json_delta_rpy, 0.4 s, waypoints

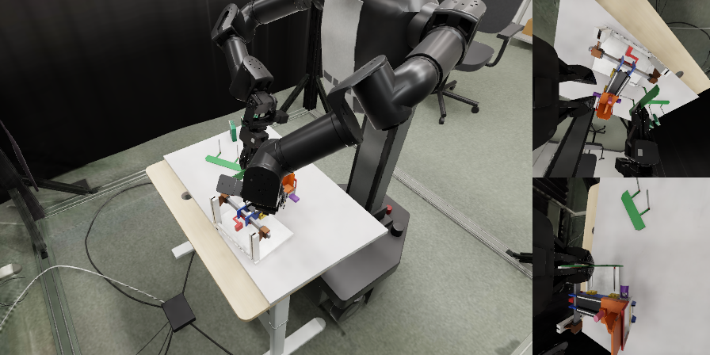R 366 -109 148, 29 5 -95, -16 99 0, 3. L 377 79 191, -45 -48 -75, -63 -43 65, 27. Camera 788 645 964, -40 -59 -70, -83 56 0

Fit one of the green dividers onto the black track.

{"right": {"position": {"x": -3.3, "y": 6.9, "z": 0.0}, "rotation": {"roll": 0.0, "pitch": 0.1, "yaw": 0.0}, "grip": 0.00}, "left": {"position": {"x": -0.2, "y": 1.2, "z": -0.9}, "rotation": {"roll": 0.2, "pitch": 0.0, "yaw": 0.1}}}
